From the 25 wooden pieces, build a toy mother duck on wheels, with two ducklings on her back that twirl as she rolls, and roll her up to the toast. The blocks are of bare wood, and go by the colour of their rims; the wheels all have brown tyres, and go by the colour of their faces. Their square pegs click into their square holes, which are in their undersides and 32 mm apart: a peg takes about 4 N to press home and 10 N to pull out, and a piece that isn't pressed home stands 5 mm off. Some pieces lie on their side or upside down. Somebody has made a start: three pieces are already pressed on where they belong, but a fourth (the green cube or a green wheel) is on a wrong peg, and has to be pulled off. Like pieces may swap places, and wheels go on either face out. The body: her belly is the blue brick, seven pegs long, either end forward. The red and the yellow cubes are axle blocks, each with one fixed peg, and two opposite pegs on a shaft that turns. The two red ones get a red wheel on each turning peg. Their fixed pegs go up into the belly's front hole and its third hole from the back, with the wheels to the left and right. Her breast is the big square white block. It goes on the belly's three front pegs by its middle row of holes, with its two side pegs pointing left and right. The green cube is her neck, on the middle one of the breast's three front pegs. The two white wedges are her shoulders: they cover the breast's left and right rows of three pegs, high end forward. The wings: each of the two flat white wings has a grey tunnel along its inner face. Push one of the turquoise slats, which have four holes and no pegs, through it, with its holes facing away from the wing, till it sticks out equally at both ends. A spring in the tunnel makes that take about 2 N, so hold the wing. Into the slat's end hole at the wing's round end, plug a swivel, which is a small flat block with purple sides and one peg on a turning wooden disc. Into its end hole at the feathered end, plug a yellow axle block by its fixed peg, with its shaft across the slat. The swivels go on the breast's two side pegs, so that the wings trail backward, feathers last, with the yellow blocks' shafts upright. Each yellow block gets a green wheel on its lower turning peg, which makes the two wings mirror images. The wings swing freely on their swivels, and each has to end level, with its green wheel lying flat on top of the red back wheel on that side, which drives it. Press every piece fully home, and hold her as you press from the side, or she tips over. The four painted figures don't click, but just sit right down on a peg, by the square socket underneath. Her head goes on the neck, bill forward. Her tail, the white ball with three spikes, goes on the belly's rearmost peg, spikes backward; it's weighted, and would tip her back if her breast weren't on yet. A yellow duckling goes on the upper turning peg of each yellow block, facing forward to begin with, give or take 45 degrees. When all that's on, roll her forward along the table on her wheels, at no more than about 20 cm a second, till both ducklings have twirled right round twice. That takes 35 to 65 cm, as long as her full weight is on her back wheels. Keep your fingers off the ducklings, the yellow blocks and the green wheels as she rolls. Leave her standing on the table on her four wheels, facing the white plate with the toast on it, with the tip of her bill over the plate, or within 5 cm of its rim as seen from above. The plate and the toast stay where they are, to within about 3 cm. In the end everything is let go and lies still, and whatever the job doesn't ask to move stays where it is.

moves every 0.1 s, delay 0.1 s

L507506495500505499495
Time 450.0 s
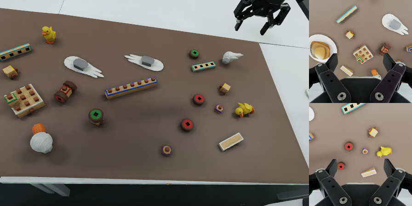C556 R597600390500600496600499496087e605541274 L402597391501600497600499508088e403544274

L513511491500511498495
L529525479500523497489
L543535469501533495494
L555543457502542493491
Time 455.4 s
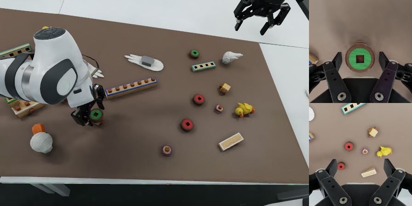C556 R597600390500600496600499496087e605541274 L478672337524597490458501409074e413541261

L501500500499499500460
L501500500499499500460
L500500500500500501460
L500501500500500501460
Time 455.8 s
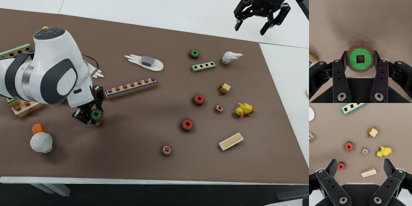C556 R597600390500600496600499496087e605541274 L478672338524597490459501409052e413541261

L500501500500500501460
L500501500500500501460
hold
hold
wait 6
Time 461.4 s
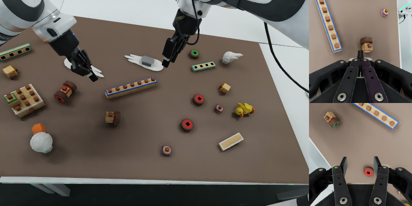C556 R529628365488596474548528583053e594544280 L470640357556579474507464407000e408542266

R440548463515473482500 L405484486506501513500
R440548465513473481500 L407485487506501513500
R437549469510474481500 L408486488506501514500
R432552473508474481500 L408487489506501514500
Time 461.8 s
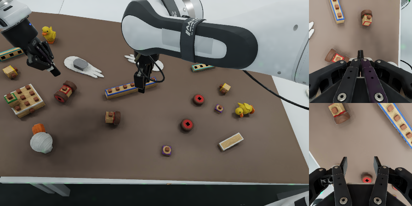C556 R512641349513598486524511597053e586545278 L442634353548585479510470405000e403540254

R427555476507474481500 L407486490506501514500
R430550481506477483500 L407486491505501514500
R435545485505480484500 L406485491505501514500
R451534495504486488500 L409485492505501514500
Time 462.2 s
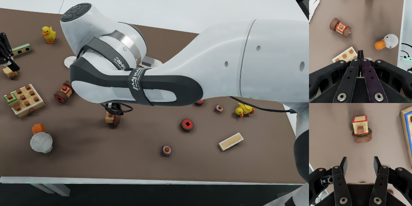C556 R495655337532595498497503600053e574552283 L415629350540590484513477404000e400540246

R466525503504492492500 L412485494505501514500
R481520510504497496500 L429486497504501512500
R491518513504499498500 L444488499502501510500
R495516512504500498500 L464493501501501509500
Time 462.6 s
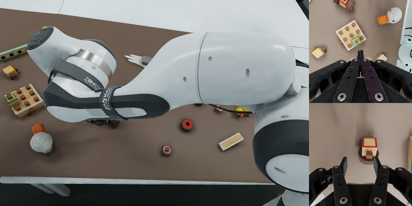C556 R490662335538593500490504599053e566558287 L393625347533594489515483403000e399540241

R495516511504500499500 L478496503500501508500
R494515510504500499500 L486498504499501507500
R493513510504500499500 L488498504499501507500
R493512510504500500500 L488498504499501507500
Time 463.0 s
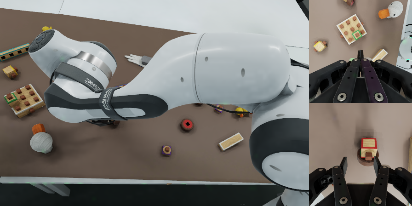C556 R490663335539592500490504599053e566559287 L391625347532594489515483403000e399540240

R492510510504500500500 L488498504499501507500
R492510510504500500500 L491498504499501505500
R492510510504500500500 L495499504499500503500
R492509508504501500500 L498500503
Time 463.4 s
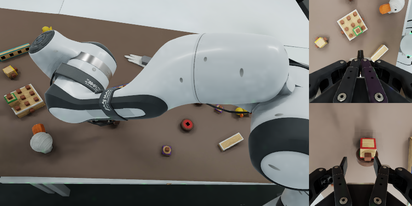C556 R490664336539592502490503599053e565559288 L388624347528595489515485402000e399540240

R492507505 L500502503
R493503503 L501502502
R494499501 L501502502
R497498501
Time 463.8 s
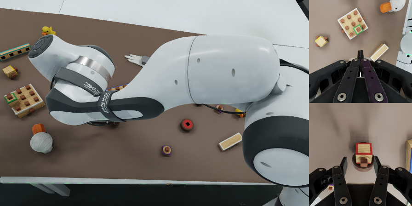C556 R489666337539592503490500600053e564561289 L388624348527596488515484403000e399540241

R500497500
R502498500
R503499499
R503499499
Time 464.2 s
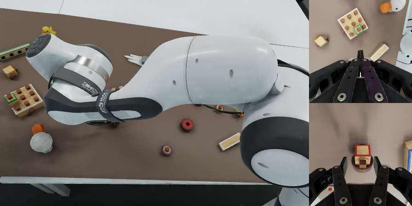C556 R488666338539592504491500600053e564561289 L388624348527595488515483403000e399540242

R503499499
R503499499
R502499499
R502499499
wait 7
R502504500
R503508501
R504510501
R504513501
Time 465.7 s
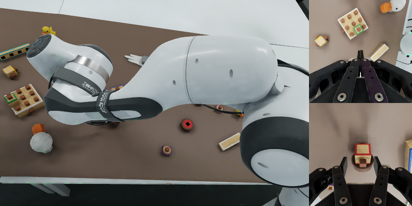C556 R489666338539592503491500600053e564561289 L387624348527595488516483403000e399540242

R503514502
R502515503
R500516503
R500515503
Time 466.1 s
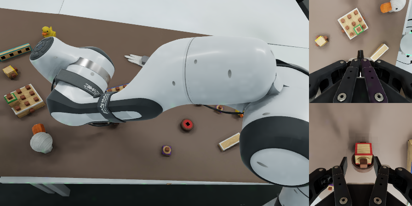C556 R491668338540591503491501600053e564561289 L387624348527596488516483403000e399540242

R500515503
R499512503
R498510503
R498509503
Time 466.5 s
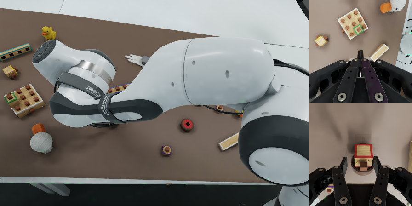C556 R491670338541591503491501600053e564561289 L387624348527596488516483403000e399540242

R497508503
R497508502
R498507502
R499505501500500501460
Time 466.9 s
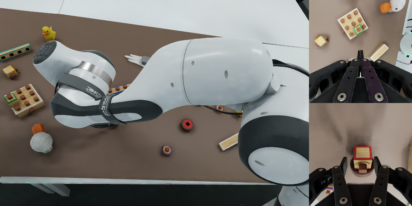C556 R490671338539592504490500600053e564561289 L388624348527595488516483403000e399540242

R500503501500501501460
R500501501500501501460
R500499500500500500464
R500499499500500500468
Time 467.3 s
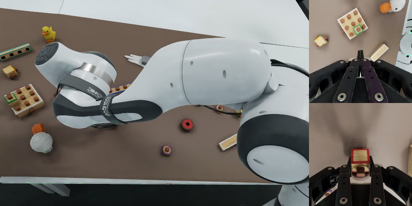C556 R490672339539592504491500600032e564562290 L388624348527595488515483403000e399540242

R500499499500500500468
R500499499500500500468
hold
hold
hold
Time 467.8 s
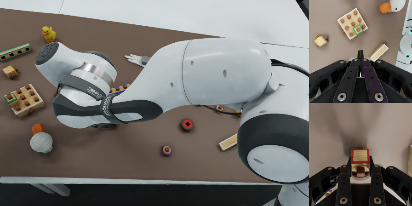C556 R490672339539592504491500600032e564562290 L388624348527595488515483403000e399540242

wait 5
R501496500
R501492499
R500480502501506503490
R500468504502513505490
R498452510504529511490
R496442513505543517490
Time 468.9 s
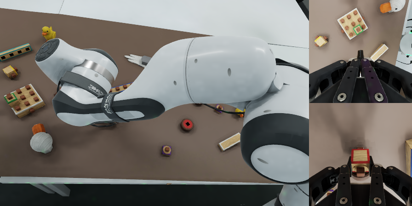C556 R490667341536593503502496600032e567559289 L388624348527595488515483403000e399540242

R495435517504555521490
R495433521503562523490
R495441522499566522490
R494449522496567521490
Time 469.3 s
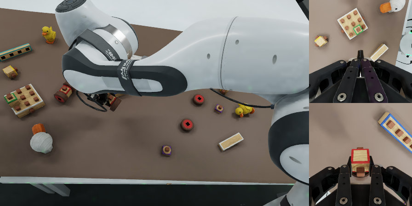C556 R489649348514599494560497580032e574554287 L388624348527595488515483403000e399540242

R493466520491568519490 L509501505498495499540
R492479519487568518490 L517502510495489497540
R492489519482568517490 L538504521488475493540
R493493520479567516490 L554507532482464489540
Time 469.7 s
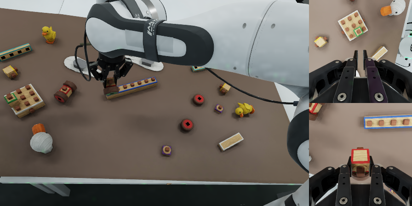C556 R487642356488598483597516521032e580551287 L392624349531594488525480405026e399540244

R493493520475565514490 L567511542475457487540
R493491520471564512490 L572512549471454487536
R492490521467562511490 L574513553466454487523
R490490523463561510490 L574512555463454486511
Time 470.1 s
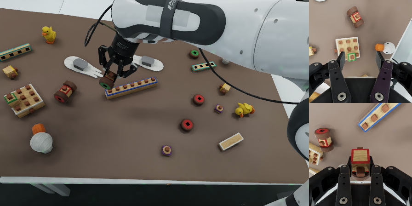C556 R486642362463589474584521450032e583551290 L414626359551585486559454434073e400540254

R488491526459558509490 L574511555460456486500
R487493528456556509490 L574511554458458486500
R486494532452552508490 L575510553455461487500
R486493535449549508490 L576510553453464486500
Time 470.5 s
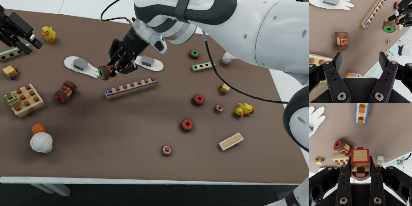C556 R485641369440573469538492408032e585553294 L437629373571569485568428490074e401543270

R484491542447543508490 L573510551453468487500
R482488550447539508490 L570510549453471486500
R482488548456530508490 L556508540462478488500
R483488543466522507490 L543506532470485490500
